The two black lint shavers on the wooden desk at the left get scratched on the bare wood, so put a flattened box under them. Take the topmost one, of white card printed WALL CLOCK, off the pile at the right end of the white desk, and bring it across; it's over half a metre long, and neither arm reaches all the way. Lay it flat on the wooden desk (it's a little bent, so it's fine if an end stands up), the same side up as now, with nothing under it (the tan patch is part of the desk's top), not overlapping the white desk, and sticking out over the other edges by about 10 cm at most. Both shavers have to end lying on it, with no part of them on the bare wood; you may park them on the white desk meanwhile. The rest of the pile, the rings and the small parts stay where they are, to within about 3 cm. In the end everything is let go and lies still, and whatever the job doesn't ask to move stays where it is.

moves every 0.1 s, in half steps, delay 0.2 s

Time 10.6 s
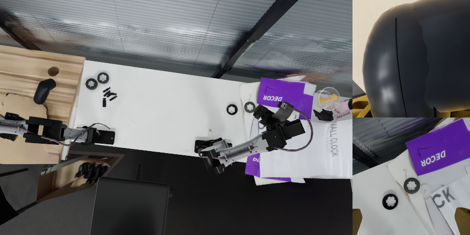C583 R632772283525577559587509452090 L349812268505600498545499589050

R543498470520504498500 L549484551503526508490
R558500458522510498500 L564488562503532506490
R540498474520504498500 L545484546505524508490
R538498474520504498500 L543486544505524508490
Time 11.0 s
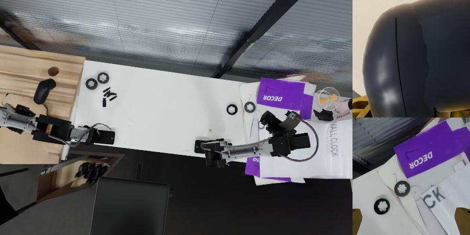C583 R640773275530573562583513445090 L359811275505600497558499582050

R543498468522508496500 L551488551505526506490
R556502456524512498500 L564490562504532504490
R537502472520506498500 L547488548505522506490
R539500470520508498500 L549488543504520504490
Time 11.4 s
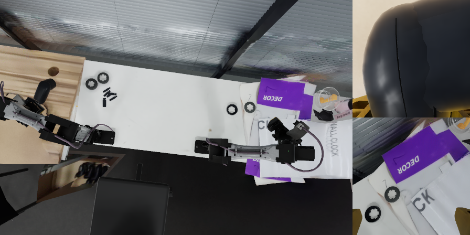C583 R648775268536568564577517439090 L367811283503600497569500572050

R545498463522512496500 L555490549504522504490
R555502450524516498500 L568490558504528502490
R537502468520510500500 L550490541504518502490
R537502468522512500495 L552490541504518502490
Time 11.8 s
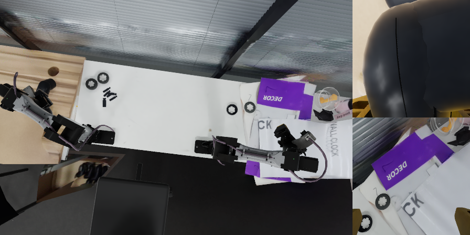C583 R657776260543563565571521433090 L375811291502600497580500560050

R542500462524514498495 L561492546504520502490
R549506449528520501500 L574492555504526502490
R533506467524514504500 L554492537506516501490
R531506467525514506500 L555492533504516502490
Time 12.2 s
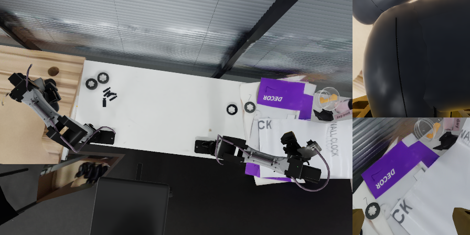C583 R664778252550558565565524428085 L383810299501600497588501547050

R536504460526518501500 L566492536504520500490
R545508447528522503500 L581492544504526500490
R527508465525516506500 L557492531504516500490
R525508467527514505500 L559492526504514500490
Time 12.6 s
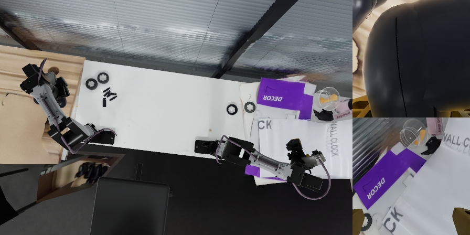C583 R671780243557552564558530424085 L393810305500600497594501534050

R530508459526518503500 L569492527506518499490
R535514446530522503500 L586492532506524497490
R521514466527516507500 L562490520504516498490
R519514468527514507495 L564490516504516498490
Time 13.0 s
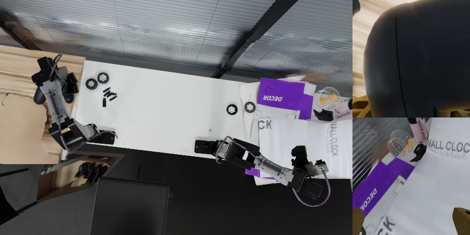C583 R678782234565546560548537420085 L405810312499600497598501519050

R526510461526516503495 L572490517504520498490
R531516447529522505500 L589490521504526498490
R517516464527516509500 L564490514504516498490
R517516464529516509500 L563490512504514498490
